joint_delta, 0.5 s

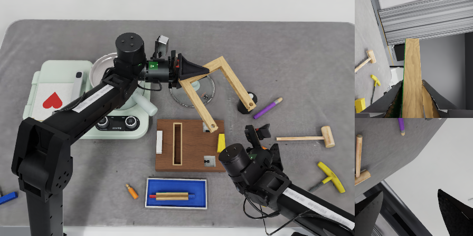R joints 42 69 36 -22 64 -80, 295 -256 155, 77 -52 -37, 61 44 66, 62. L joints -25 119 91 24 65 -74, 425 -66 254, 1 -100 -4, -17 -4 98, 18. Camera 8 12 849, 44 -2 -90, 1 -100 3

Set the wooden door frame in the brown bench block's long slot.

R623484533548608550501 L508580613513511355482
